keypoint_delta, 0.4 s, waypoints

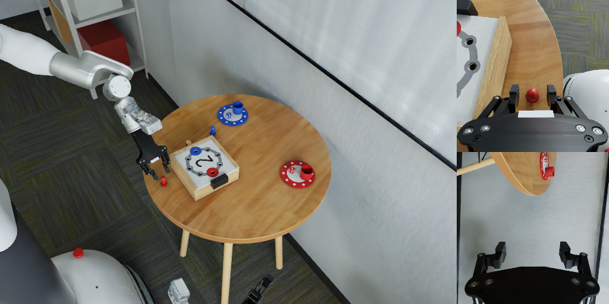R 88 797 302, 56 39 74, 28 -92 27, 65. L -176 849 664, 42 76 -49, -76 0 -66, 33. Camera 911, 2 75 66, 100 -2 0

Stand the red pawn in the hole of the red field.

R500500500499504499501496501 L506529494495500497502501503
